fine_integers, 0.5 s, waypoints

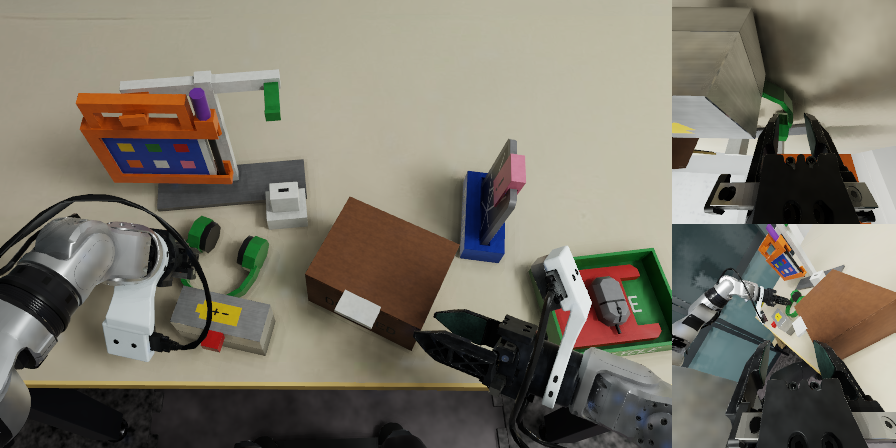R 243 -108 137, 46 86 -24, 54 -48 -69, 56. L 370 179 29, 40 -10 -91, 16 99 -3, 32. Camera 78 -9 677, 46 -1 -89, -1 -100 0
24257,-10837,13747,-18902,-2716,-8797,5561,36968,17901,2895,2135,27137,-922,3234

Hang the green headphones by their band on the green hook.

24252,-10850,13721,-18905,-2719,-8797,5640,37317,17759,2134,2241,27125,-938,0
